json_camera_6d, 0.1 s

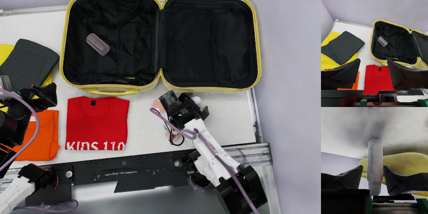R 146 -16 826, 35 -18 92, -73 -67 15, 68. L -385 -64 657, -2 -89 46, 97 -13 -21, 91. Camera 885, 0 -20 -98
{"right": {"position": [0.146, -0.016, 0.826], "rotation": [-0.588, 0.724, 0.361, -0.730, -0.667, 0.150], "gripper": 0.068}, "left": {"position": [-0.385, -0.064, 0.657], "rotation": [-0.242, -0.446, -0.861, 0.970, -0.129, -0.206], "gripper": 0.091}}

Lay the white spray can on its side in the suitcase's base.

{"right": {"position": [0.142, -0.016, 0.832], "rotation": [-0.593, 0.719, 0.363, -0.728, -0.671, 0.141], "gripper": 0.068}, "left": {"position": [-0.385, -0.064, 0.657], "rotation": [-0.242, -0.446, -0.862, 0.970, -0.129, -0.206], "gripper": 0.091}}
